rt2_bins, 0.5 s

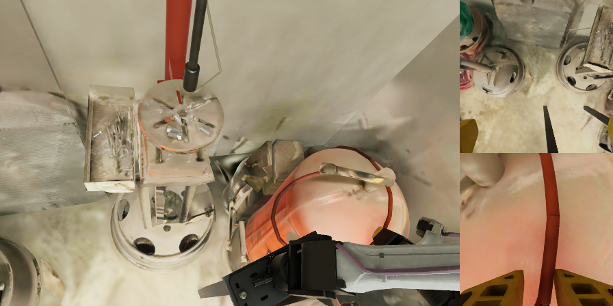R -35 -526 -43, 73 -31 -61, -59 -73 -34, 21. L 280 278 316, 47 2 -88, 2 -100 -1, 94. Camera 48 -12 567, 33 -36 -87, -42 -88 21

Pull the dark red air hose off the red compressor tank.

0 120 133 179 123 135 124 173 128 128 128 128 128 128 0
